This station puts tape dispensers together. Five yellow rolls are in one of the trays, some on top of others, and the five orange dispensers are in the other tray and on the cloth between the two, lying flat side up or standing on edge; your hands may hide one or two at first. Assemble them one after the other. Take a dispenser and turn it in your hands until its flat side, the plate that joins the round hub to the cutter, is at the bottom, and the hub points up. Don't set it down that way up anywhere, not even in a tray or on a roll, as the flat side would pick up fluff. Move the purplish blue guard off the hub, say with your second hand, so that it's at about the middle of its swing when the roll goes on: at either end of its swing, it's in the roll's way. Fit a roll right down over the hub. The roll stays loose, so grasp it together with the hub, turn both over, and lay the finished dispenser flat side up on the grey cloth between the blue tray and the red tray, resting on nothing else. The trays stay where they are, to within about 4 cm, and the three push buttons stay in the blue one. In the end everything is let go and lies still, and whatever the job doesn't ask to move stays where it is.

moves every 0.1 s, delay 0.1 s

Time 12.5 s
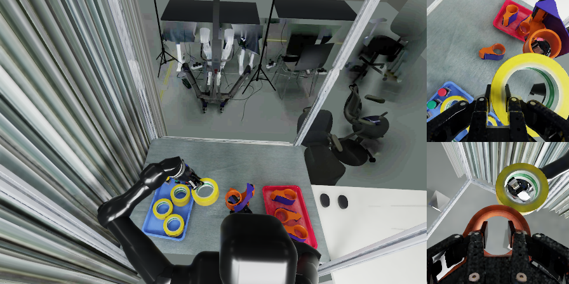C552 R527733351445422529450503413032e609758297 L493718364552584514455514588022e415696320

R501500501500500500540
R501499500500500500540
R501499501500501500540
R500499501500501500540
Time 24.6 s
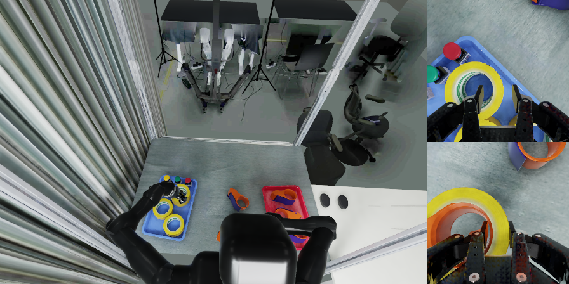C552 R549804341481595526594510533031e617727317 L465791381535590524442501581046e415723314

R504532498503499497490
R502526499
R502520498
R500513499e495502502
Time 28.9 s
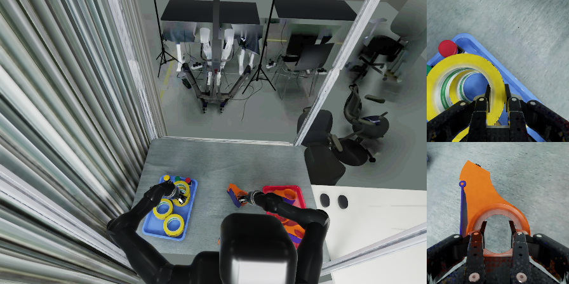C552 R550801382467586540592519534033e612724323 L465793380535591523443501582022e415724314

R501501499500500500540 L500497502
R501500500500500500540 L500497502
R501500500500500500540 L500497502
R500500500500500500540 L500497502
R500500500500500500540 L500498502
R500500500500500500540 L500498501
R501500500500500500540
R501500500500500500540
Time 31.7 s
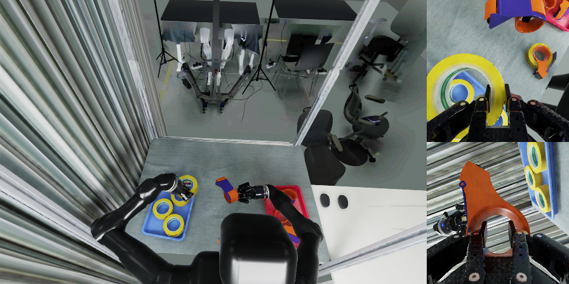C552 R528762370400494495497591459033e608742316 L480743363546587516450511586022e408708311

R486475490479501525540 L512461489501502497490
R485474489480500525540 L511461488500502498490
R485474489480500526540e484530481 L511463489500502498490
R486474490479501526540e482532477 L512464490501502498490
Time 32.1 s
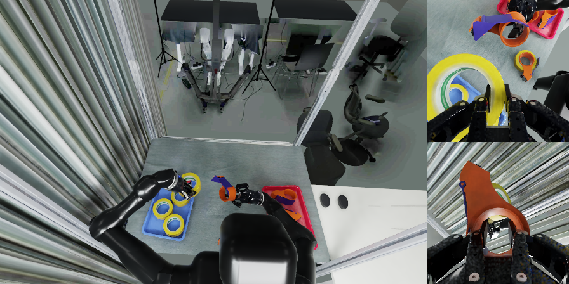C552 R522750367410456503465568436033e603751310 L485728358550585514453513587022e408703312

R487474491478501526540 L511469491501502498490
R487475490479501526540 L510473492
R487475490480501525540 L507480494500501499490
R487476490480501524540 L506484495
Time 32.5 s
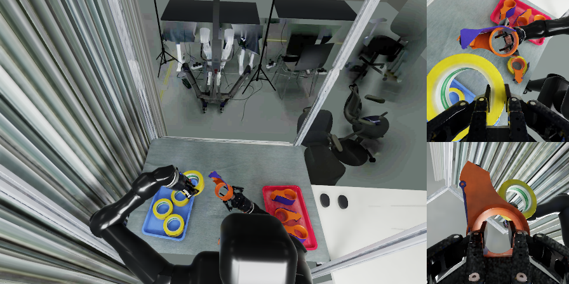C552 R516737364437427526442523422033e593763301 L488716354552584514454514588022e410698314

R491482492486500518540 L503492498e500487499
R493488493491500512540 L501497500e498488497
R498494499495501506540e489508490
R499498498499500502540e494504494
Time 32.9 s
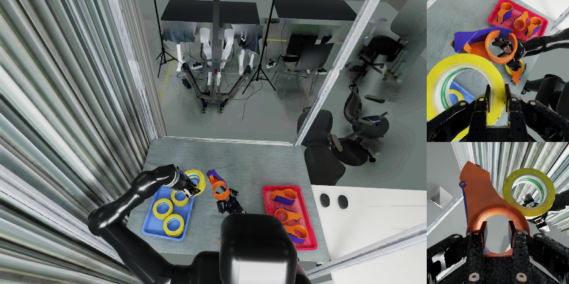C552 R513732362448421534440505420033e588768297 L489714353552584514455514588022e410695314

R501501500500500500540
R500500500500500500540
R500500500500500500540
R500500500500500500540
R500500500500500500540
R500500499500500500540 L512499498499501502490
R500500499500500500540 L523498496498501505490
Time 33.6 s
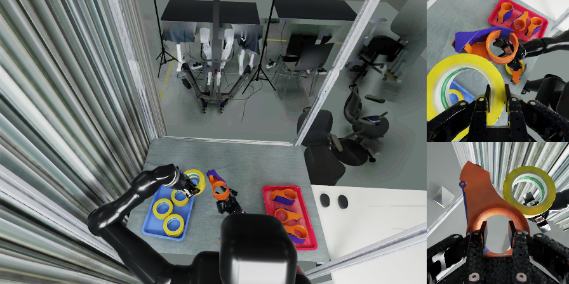C552 R513733362449421534440505420033e587768295 L490714353552585513454514588022e413693317

R500500500500500500540 L541496493498502510490
R500500500500500500540 L555494490497503513490
R500500500500500500540 L549498491498504511490e545468532
R500500500500500500540 L536504494499503508490e534472518
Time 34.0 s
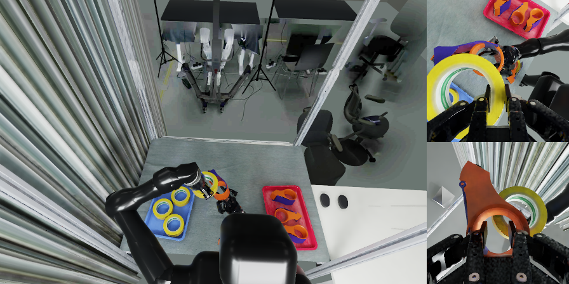C552 R513733362449421534440505420033e587768295 L508714349539592508454511588022e425688327

R500500500500500500540 L517507497500501505490
R500500500500500500540 L508509498
R500500500500500500540 L509506503
R500500500500500500540 L515503507e512489505
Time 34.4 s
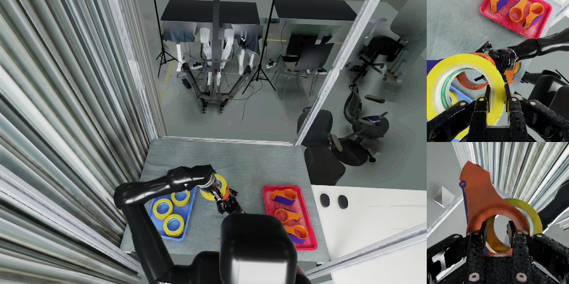C552 R513733362449421534440505420033e587768295 L514716349535593508455509589022e433682331

R500500500500500500540 L518502510e515487505
R500500500500500500540 L517501510
R500500500500500500540 L519502508
R500500500500500500540 L520503506
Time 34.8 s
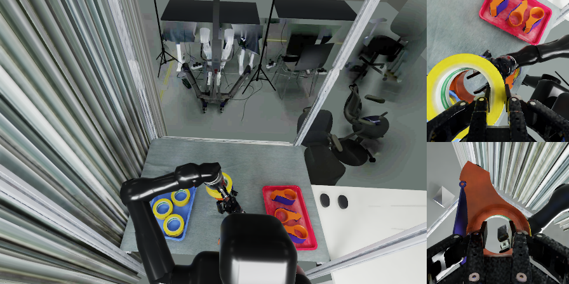C552 R513733362449421534440505420033e587768295 L521717353535593508454510588022e439680333

R500500500500500500540 L511505502
R500500500500500500540 L502506500
R500500500500500500540 L495505498e494495496
R500500500500500500540 L492505497e491495494
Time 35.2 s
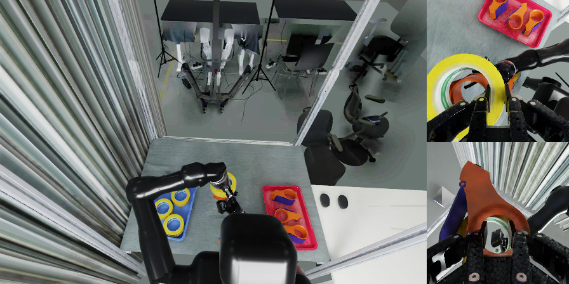C552 R513733362449421534440505420033e587768295 L523719353535593508455510589022e441679334

R500500500500500500540 L491502497
R500500500500500500540 L492502496
R500500500500500500540 L495503497501500498490
R500500500500500500540 L498505499501499496490
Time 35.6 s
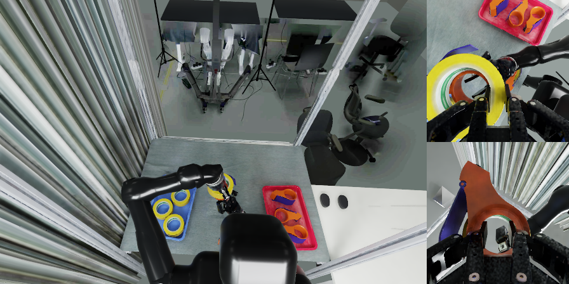C552 R513733362449421534440505420033e587768295 L520719352536593509455509589022e438679333

R500500500500500500540 L498506499502499494490
R500500500500500500540 L498506499503499492490
R500500500500500500540 L499506499503499491490
R500500500500500500540 L499507499502499491490
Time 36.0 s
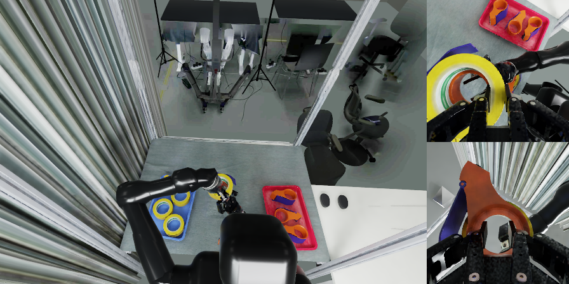C552 R513733362449421534440505420033e587768295 L520722352548587513455512588022e432683331

R500500500500500500540 L500507498501499494490
R500500500500500500540 L500506499501500496490
R500500500500500500540 L501503499501500497490
R500500500500500500540
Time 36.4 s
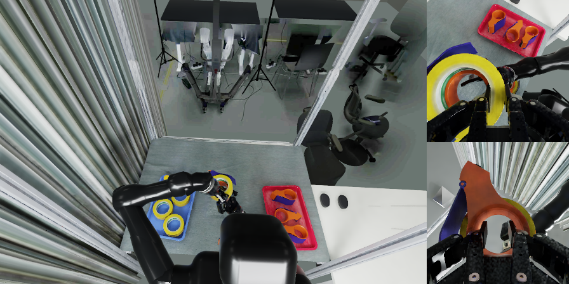C552 R513733362449421534440505420033e587768295 L520724352553584514455513588022e429686330

R500500500500500500540
R500500500500500500540
R500500500500500500540
R500500500500500500540 L500501500500500500526
R500500500500500500540 L500502500500500500526
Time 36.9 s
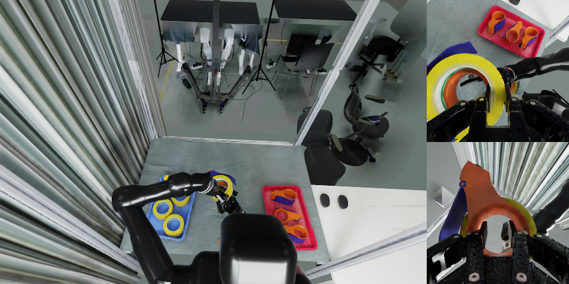C552 R513733362449421534440505420033e587768295 L520724352553584514455513588026e429687330

R500500499500500500540 L502511501500501500521
R500498499501500501540 L503519501500501501505
R500499499501500501540 L503524499
R500499500500500500540 L503523499
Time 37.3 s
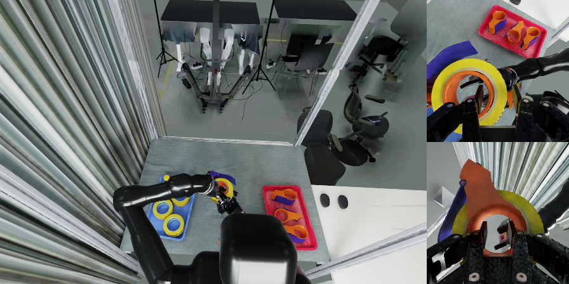C552 R513733362449421534440505421033e587768295 L522729353553583515455512589047e429689331

R500499500500500500540 L501514499498501501460
R500498500500500500540 L500505498498501501460
R501499500500500500540 L500501499499500501467
R501499500500500500540 L500501499499501500468
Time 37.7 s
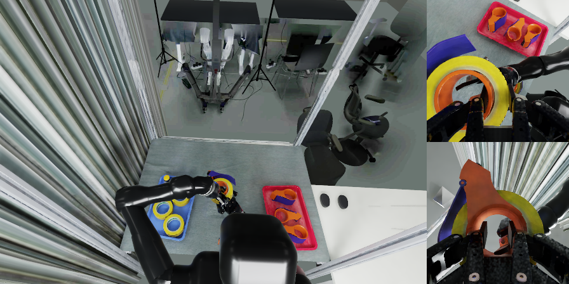C552 R513733362449421534440505420033e587769295 L522732353553584514455513589033e430691331

R501499500500500500540 L500500499499501500468
R500499500500500500540 L500500499500500501468
R500499500501500501496
R501500500
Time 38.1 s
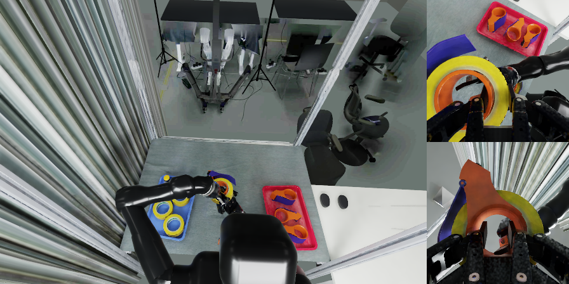C552 R513733362449421534439505421033e587768295 L522732353553584514456513589033e430691331

hold
R500502500
R501508500
R502515500e502499501
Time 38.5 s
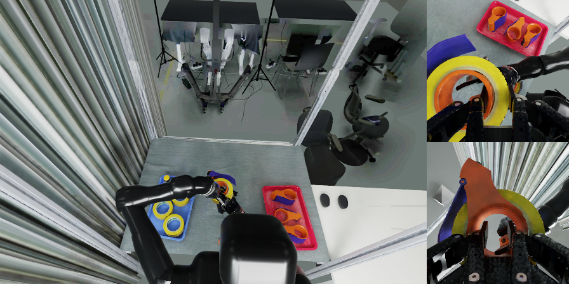C552 R514733362450420533440505421031e586768295 L522732353552584514456513589033e430691331

R503521500
R503523499
R495517490500501499526
R486511480500502499526
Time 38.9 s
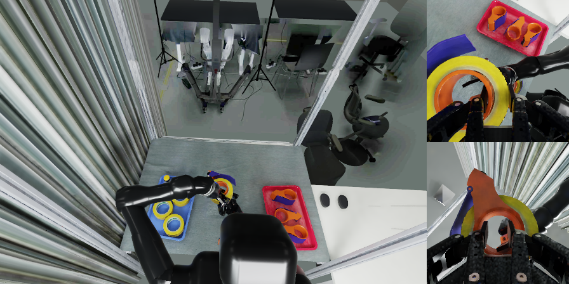C552 R514741361450421534438506421040e586769294 L522732353552584514456513589033e430691331

R484506477500503500516
R485505479500503500500
R489492488
R494481497
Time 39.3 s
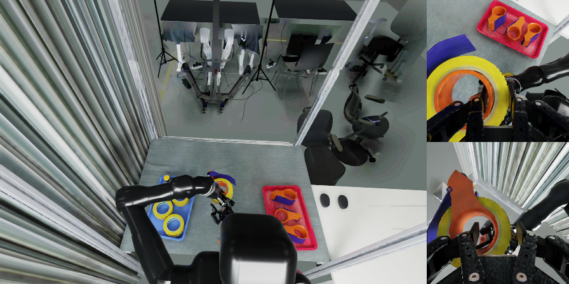C552 R508741353450421535436506424056e583771290 L522732353552584514456513589033e430691331

R497478500
R498481502
R499489501500500500460
R501496501500500500460
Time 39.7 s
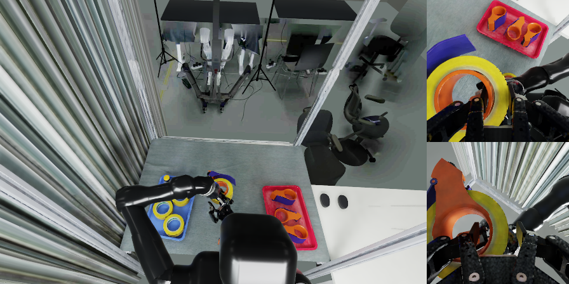C552 R506733353451420535436506423044e583771290 L522732353552584514456513589033e430691331

R501501501500500500460
R500501500500500500470
R500501500500500500470
R500501500500500500470
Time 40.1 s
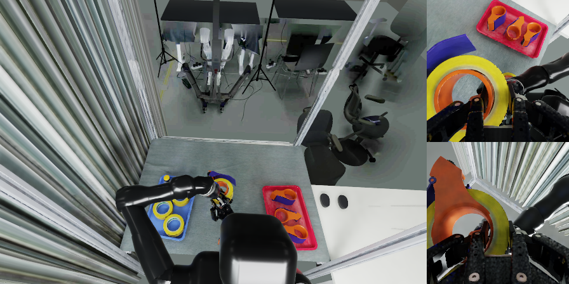C552 R507733354451420535436506423031e583771291 L522732352552584514456513589033e430691331

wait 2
L499499500500500500516
L499499500500500500516
L499494501500500500513
L498490500
L490482501
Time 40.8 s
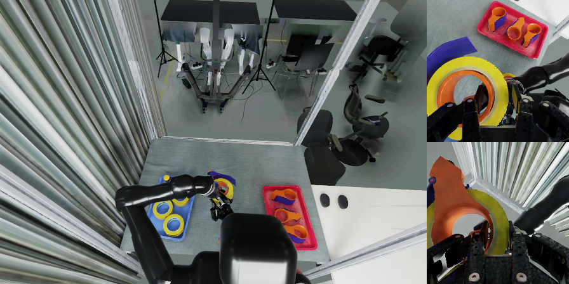C552 R507734354451420535436506423031e583771291 L522729353552584514456513589047e428689330

L482475501
L464477503
Re504497505 L449482502
R500504500504500496490e507495509 L446499506
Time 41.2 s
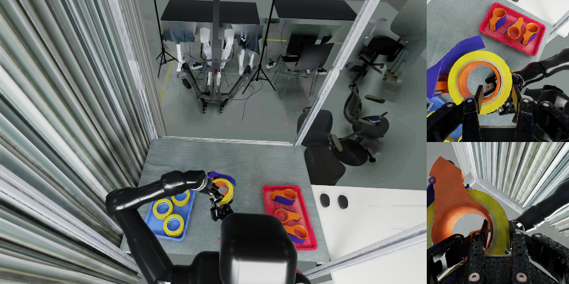C552 R507734353450420534436507423031e585770292 L506721354552584514457512589047e420688323

R500507500509500493490 L450513509500497501500
R501515502516499487490 L460538512499496503500e481525482
R499522501522499482490 L469554515498496503500e488530490
R501524504524500480490 L474563514497497503500
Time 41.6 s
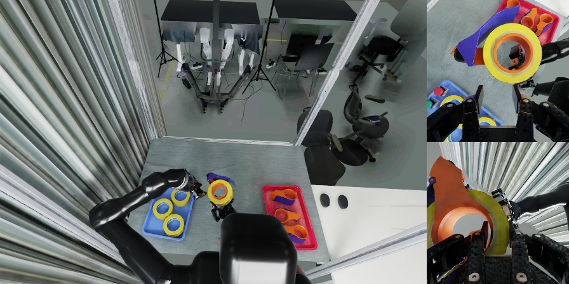C552 R507740353436425517441534427031e588767298 L492732360550585518454509588047e411694316

R501525503525499480490 L473564515498497504500
R502525504526499480490 L474564514498497504500
R501525505525499480490 L474564513497496504500
R501524505525499480490 L475564513497496503500
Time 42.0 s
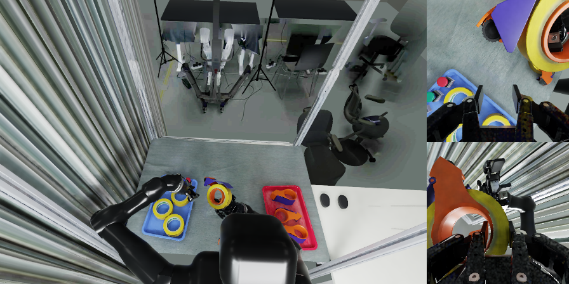C552 R506752352416447492459573445031e592759307 L482756369544587521449505586047e410704314

R501524504526500480490 L476564513498497503500
R502524504526500480490e507486512 L475564512498497504500e507531502
R503525505525499480490e507487510 L476564512498497504500e510533504
R503522507524500481490 L479562512498497503500
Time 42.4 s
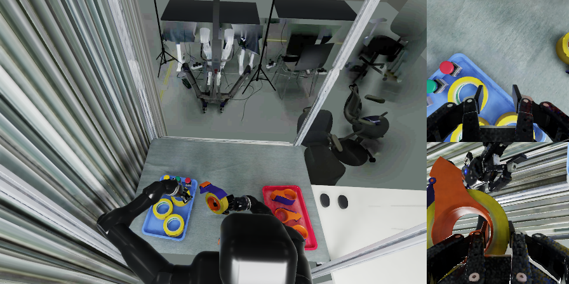C552 R507765353404488475493598482031e596752314 L471784378538589524444501583047e413715316

R502523506525500481490 L479560512498497503500
R502523504526499481490 L484546507498498502500
R502523504526499481490 L490532502
R503522504526498481490 L496516500
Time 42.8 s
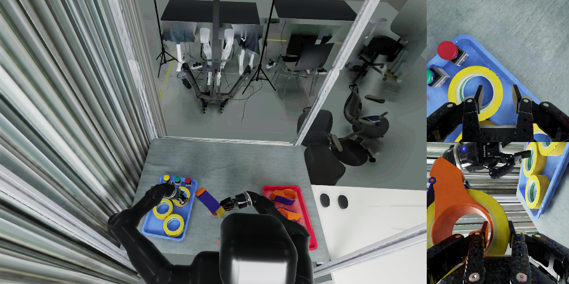C552 R508777354407528476524595519031e600745317 L465799383536590525442501582047e417722318

R503522504525498481490 L499508497
R502522504525499481490 L500504496
R502522503525499481490e504493503 L500503496
R502522503525498481490e501496502 L500503497
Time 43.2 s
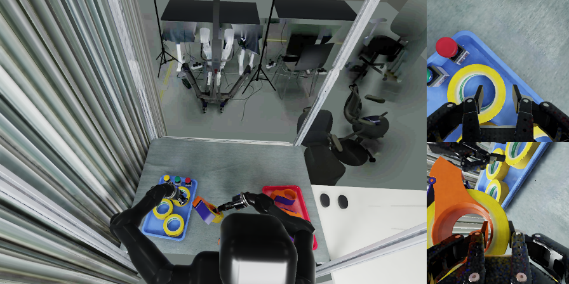C552 R509788355420559489548574548030e602741320 L465799383536590525442501582047e418723318

R500522503525499482490 L500503497
R500523503525498481490 L499503497
R499522501525497481490 L500503497
R499522502522498484490 L500503497
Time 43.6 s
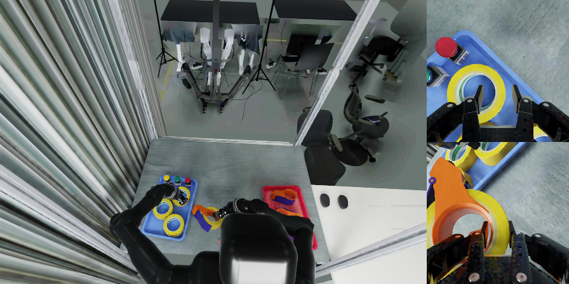C552 R511799357443581514564534569030e600740321 L465799383536590524442501582047e418723318

R499524500519498487490 L500503497
R499527501512499492490 L500503497
R497529499504499497490 L500503497
R499525501 L500503497
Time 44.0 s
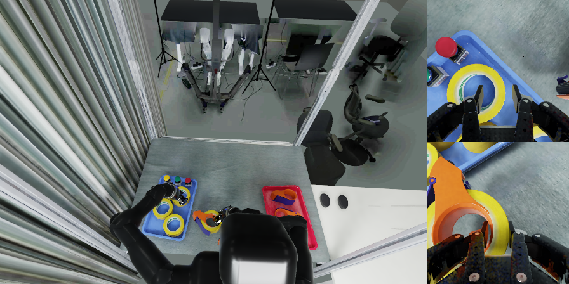C552 R511811357454585527566512574030e595742322 L465800382536590524443501582047e418723318

R499519500 L500502498
R498511501e497510494
R499507500e498508495
R498502500
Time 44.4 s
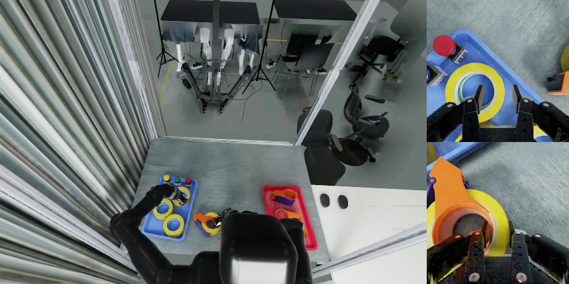C552 R511815357454585527566512574030e594745320 L465800382536590524443501582047e418723318

hold
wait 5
R500500501501500500518
R500499501501500500518
R501495500500500500514
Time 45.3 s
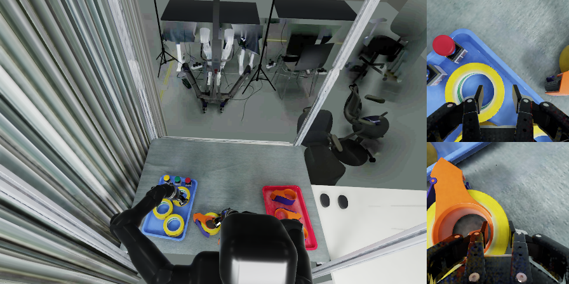C552 R511815357454584528566511574044e594745320 L465800382536590524443501582047e418723318

R501491499
R504481501499502501500
R507473501498503503500
R524477504495511509500
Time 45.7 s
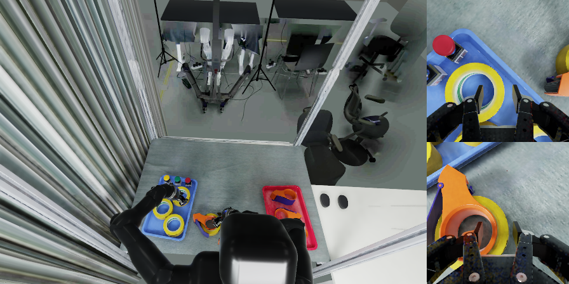C552 R511808357452584527567514573046e599744318 L465800382536590524443501582047e418723318

R541484506492518513500
R557495507492525511472
R563499509493529509472
R565503508494530504483
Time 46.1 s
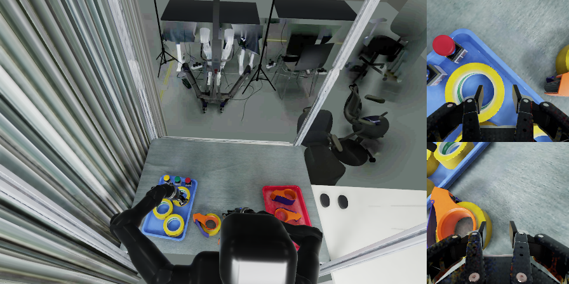C552 R531803360449577537583533545022e614745309 L465800382536590524443501582047e418723318

R566503509496530500500e528508464
R564502507498529497500e522508466
R565503504498529494500
R563501501499527493500
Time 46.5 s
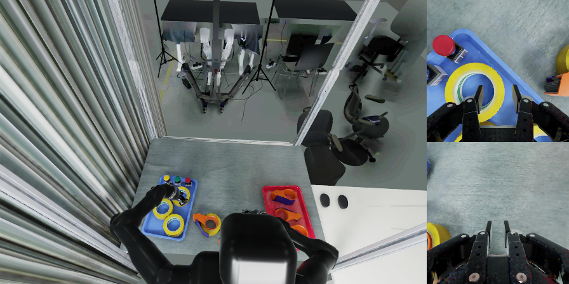C552 R559804363473580553595530503020e624747295 L465800382536590524443501582047e418723318

R564500500500526491500
R564499495500525489500
R563497493500524488500
R562500485497527486500e449565439
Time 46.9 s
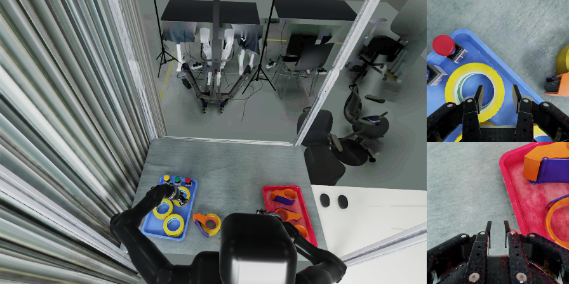C552 R584802363500580560595518476020e624752284 L465800382536590524443501582047e418723318

R571498481497532484500e447557447
R575501477496532484500e457542456
R567503474496528487500e468528466
R542505479496519493500e481516479
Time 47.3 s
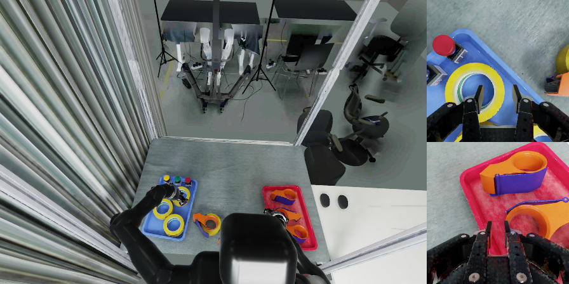C552 R603800359531578555586502449020e614765273 L465800382536590524443501582047e418723318

R510505491498506500500
hold
hold
hold
